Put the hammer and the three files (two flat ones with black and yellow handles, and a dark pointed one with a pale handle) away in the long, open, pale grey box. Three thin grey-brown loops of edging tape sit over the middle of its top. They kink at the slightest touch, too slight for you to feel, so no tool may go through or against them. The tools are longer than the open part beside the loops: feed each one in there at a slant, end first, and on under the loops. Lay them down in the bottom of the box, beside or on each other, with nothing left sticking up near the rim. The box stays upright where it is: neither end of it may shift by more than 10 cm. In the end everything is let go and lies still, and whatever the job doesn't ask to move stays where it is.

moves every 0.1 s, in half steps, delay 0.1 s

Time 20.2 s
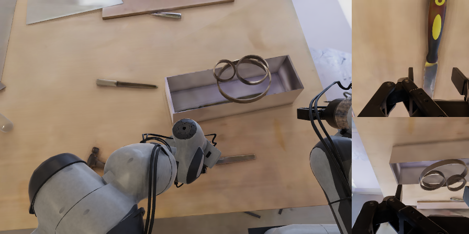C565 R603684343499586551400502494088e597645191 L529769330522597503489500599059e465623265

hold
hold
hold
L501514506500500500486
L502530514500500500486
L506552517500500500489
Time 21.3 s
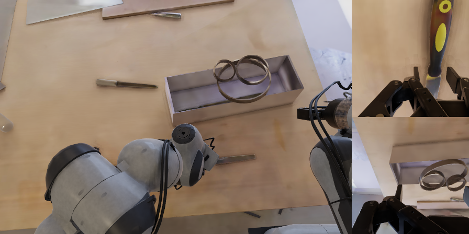C565 R603684343499586551400502494088e597645191 L529779330522598503489500599045e470628272

L520526517
L518516517
L516510514
L514508514
L513508512
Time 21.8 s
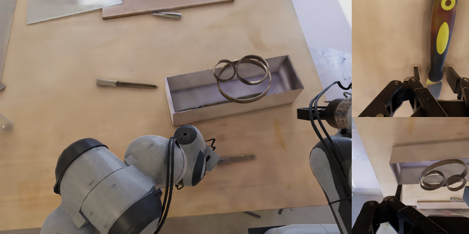C565 R603684343499586551400502494088e597645191 L530781331522598503489500599045e472630275

L513508512
L513508512498500500460
L513508512498500500460
L513508512498500500460
L511510510498500500467
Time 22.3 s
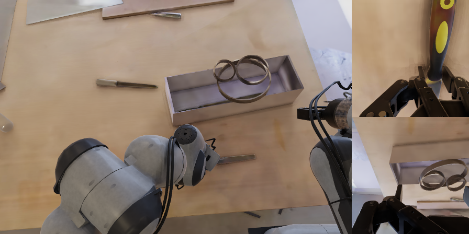C565 R603684343499586551400502494088e597645191 L530781331522597503489500599024e472630275

L511510510498500500476
L509510507498500500477
L507492507498500500477
L507476507
L498440512
L490406515497500504490
L460370529497500508490
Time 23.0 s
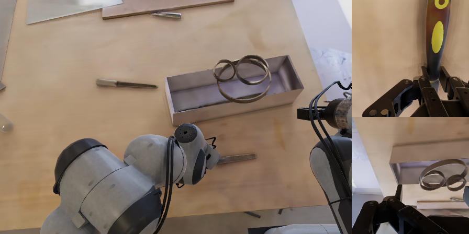C565 R603684343499586551400502494088e597645191 L530778333522598503490499600023e470628272

L434346538496498512490
L410336542496496516490
L395336545498496518490
L388342552497496520490
L387350560497494522490
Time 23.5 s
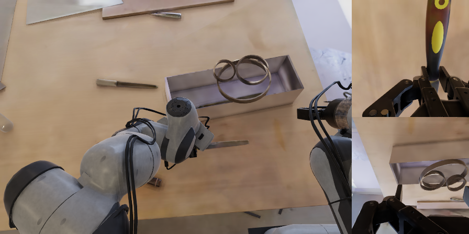C565 R603684343499586551400502494088e597645191 L516753342514599502491499600023e457621261

L389362578497494526490
L391370592496494528490
L396384611496494532490
L401396626495494536490
L409412641495494540490
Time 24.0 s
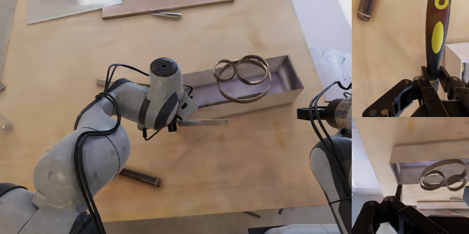C565 R603684343499586551400502494088e597645191 L496729358501600501491499600023e450619258

L417428654494494542490
L429446654492494541490
L438458651493494539490
L446468634493496535490
L452470621494496531490
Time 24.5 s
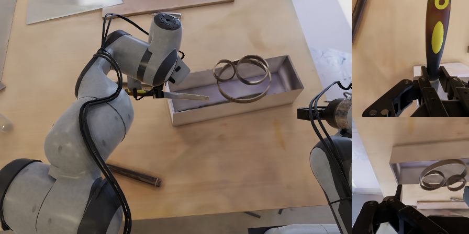C565 R603684343499586551400502494088e597645191 L484719381481598498489500599023e456623271

L459474595497498526490
L463472578497498522490
L471476551498498518490
L477478533498498514490
L481480520498498512490
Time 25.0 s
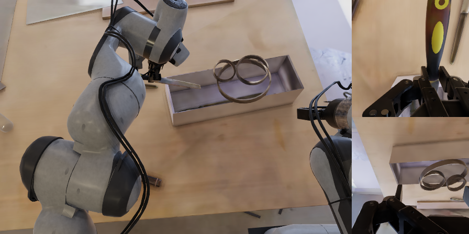C565 R603684343499586551400502494088e597645191 L480717393474596497488500599023e460629282

L482482514499500510490
L481482510499500510490
L481482510499500510490
L481484510499500510490
L481484510499498510490
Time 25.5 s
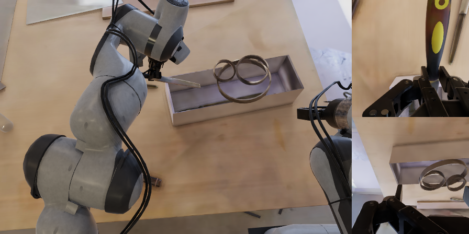C565 R603684343499586551400502494088e597645191 L480717393473596496489500599023e461630283

L481484510499498510490
L481484510501498510490
L481484510501498510490
L481484510501498510490
L481486508501498510490
L481486508501498510490
L483486508501498508490
L483486508501498508490
L483486508501498508490
L483486508501498508490
L483486508501498508490
